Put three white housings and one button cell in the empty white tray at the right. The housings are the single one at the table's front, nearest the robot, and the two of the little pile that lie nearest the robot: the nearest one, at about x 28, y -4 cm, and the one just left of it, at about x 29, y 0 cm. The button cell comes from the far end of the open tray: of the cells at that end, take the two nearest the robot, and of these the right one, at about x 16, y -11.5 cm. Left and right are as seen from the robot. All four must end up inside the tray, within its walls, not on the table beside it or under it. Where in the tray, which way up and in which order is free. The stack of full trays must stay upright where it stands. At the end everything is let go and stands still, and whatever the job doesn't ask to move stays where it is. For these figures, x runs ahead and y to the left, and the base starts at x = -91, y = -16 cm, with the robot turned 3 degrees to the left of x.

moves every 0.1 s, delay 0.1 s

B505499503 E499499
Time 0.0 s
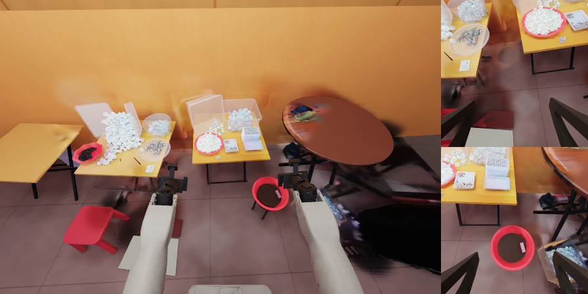C549 R586683365506561579599487502089e579655214 L442689361492563577599513500089e453655211 E500549

R499498501 B510498506
R499498501 L501501498 B514497507
R499498501 B518496508
R499498501 B519495508
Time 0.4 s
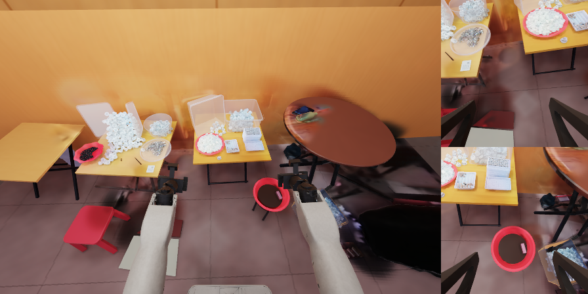C549 R585683367506561579599487502089e580655215 L442689362492563577599513500089e453655212 E500549

B519495508
B519495508
B519495509
B519495509
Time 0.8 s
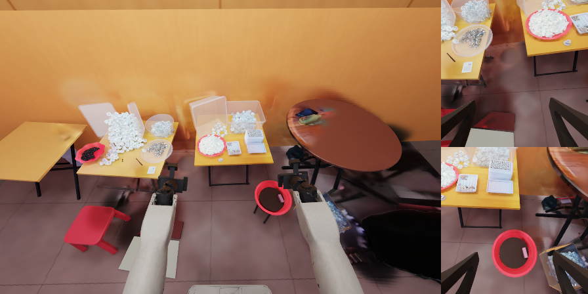C549 R586682365506561579599487502089e580654213 L443688361492563577599513500089e454654210 E500549

B519495509
B519495509
B519495508
B519495508
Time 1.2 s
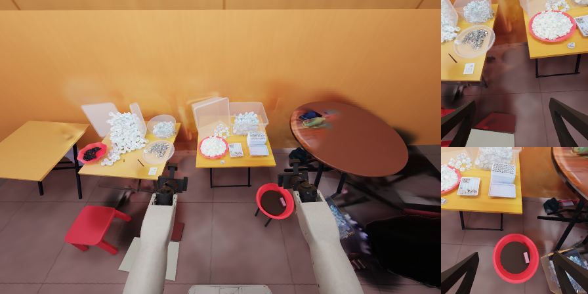C549 R587681366506561579599487502089e581652214 L444687362492563577599513500089e454653211 E500549

B519495508
B519495508
B520495509
B520496509
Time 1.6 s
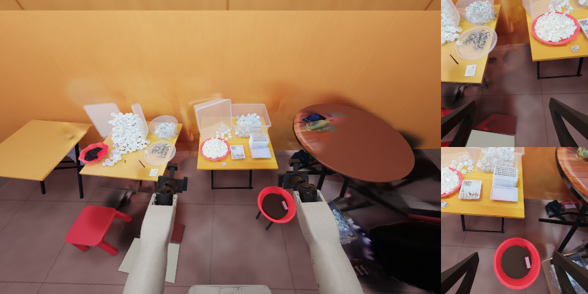C549 R586681367506561579599487502089e579653215 L442687363492563577599513500089e453653212 E500549

B520496509
B519495508
B519495508
B519495508
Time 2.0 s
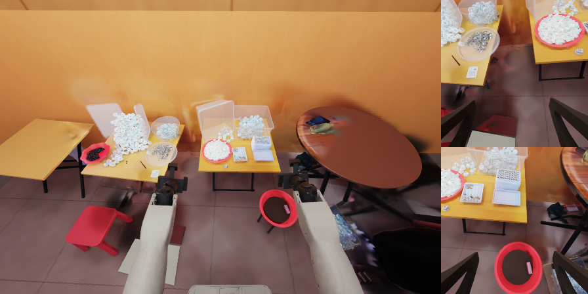C549 R587682365507561579599487501089e579654213 L443688362493563577599513499089e452654212 E500549

B519495509
B519495509
B519495508
B519495508
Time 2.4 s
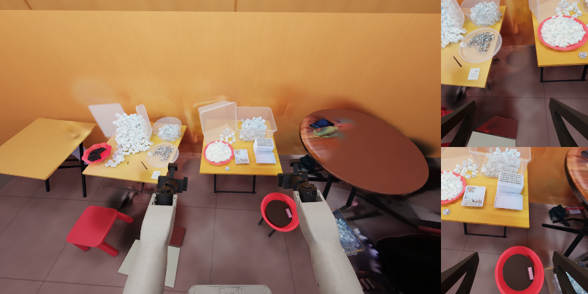C549 R584677366506561579599487502089e577649214 L441684362492563577599513499089e451649212 E500549

B519495508
B519495509
B519495509
B519495509
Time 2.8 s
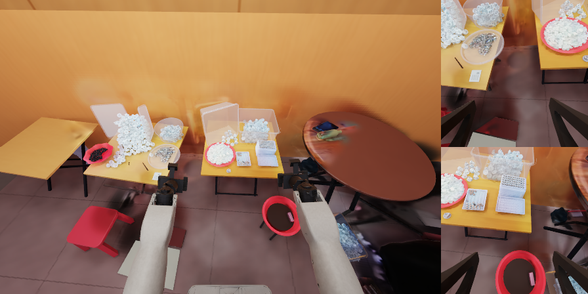C549 R581683365506561579599487502089e574655214 L438689362492563577599513499089e448655211 E500549

B519495508
B519495508
B519495508
B519495508
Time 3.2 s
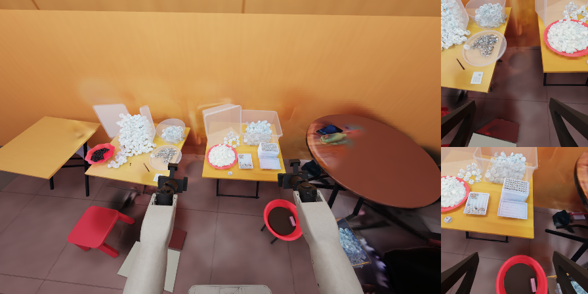C549 R587682366506561579599487502089e580654214 L443688362492563577599513499089e454654211 E500549

B519495509
B519495509
B519495509
B519495509
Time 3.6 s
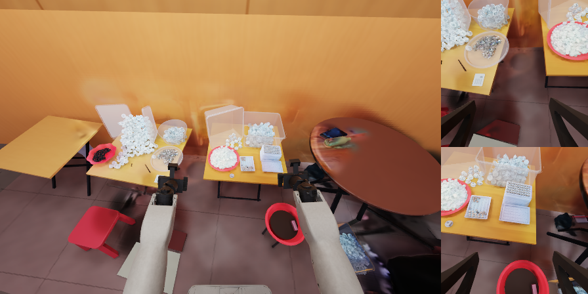C548 R586679369507561579599487501089e578651217 L442685366493563577599513499089e451651215 E500549

B519495508
B519495508
B519495508
B519495508
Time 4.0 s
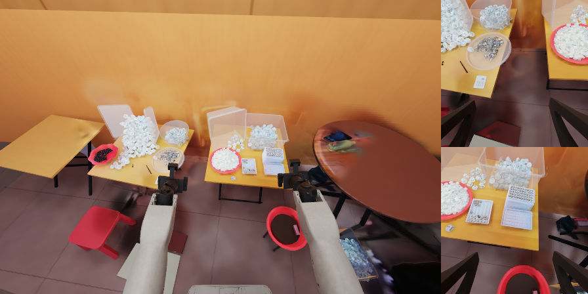C549 R586681364507561579599487501089e578653213 L443687362493563577599513498089e452653211 E500549

B519495509
B519495509
B519495508
B519495508
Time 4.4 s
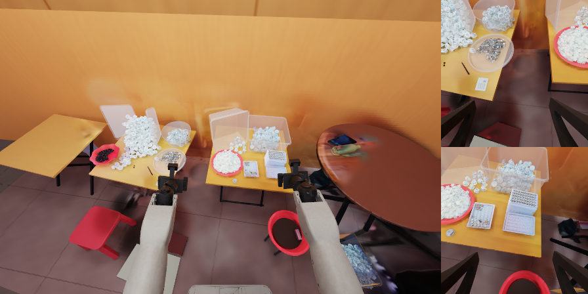C549 R587683365507561579599487501089e579655213 L443689361493563577599513499089e453655211 E500549

B519495508
B519495509
B519495509
B519495508
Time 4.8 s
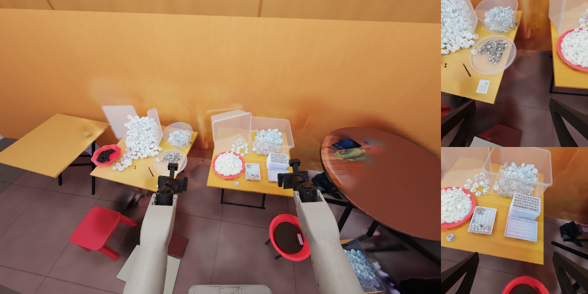C549 R585681365507561579599487501089e577653213 L441687362493563577599513499089e451653211 E500549

B519495508
B519495508
B519495508
B519495509
